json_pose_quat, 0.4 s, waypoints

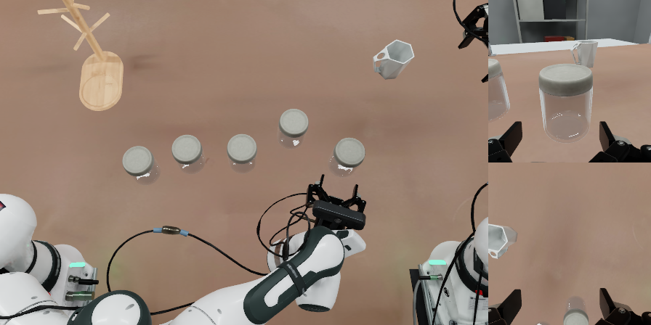R 390 -469 357, 0 0 -100, -95 -32 0, 89. L 224 -231 67, 91 -32 -27, -33 -94 0, 89. Camera -91 17 1042, 36 1 -93, -1 -100 -1
{"right": {"position": [0.390, -0.469, 0.357], "rotation": [0.001, 0.813, -0.582, -0.001], "gripper": 0.089}, "left": {"position": [0.224, -0.231, 0.067], "rotation": [0.100, 0.784, -0.133, 0.598], "gripper": 0.089}}

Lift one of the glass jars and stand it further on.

{"right": {"position": [0.388, -0.449, 0.339]}, "left": {"position": [0.267, -0.259, 0.061], "rotation": [0.101, 0.778, -0.131, 0.606]}}
